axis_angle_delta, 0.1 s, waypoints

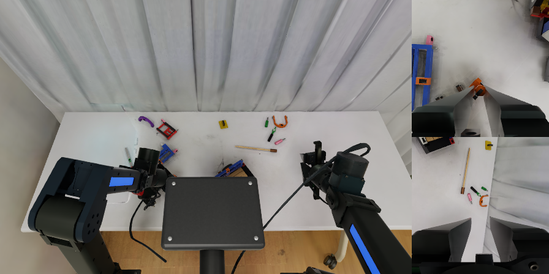R 338 -272 212, 76 12 -64, 63 12 77, 28. L 338 134 55, 35 -34 -87, -69 -72 0, 12. Camera 21 13 852, 52 1 -85, 2 -100 0

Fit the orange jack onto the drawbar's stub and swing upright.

right position: 0.0 0.2 0.2; rotation: 0.24 0.80 0.55 1.8; gripper: 2.9
left position: -0.2 0.0 0.4; rotation: -0.66 -0.39 0.65 0.4; gripper: 0.0
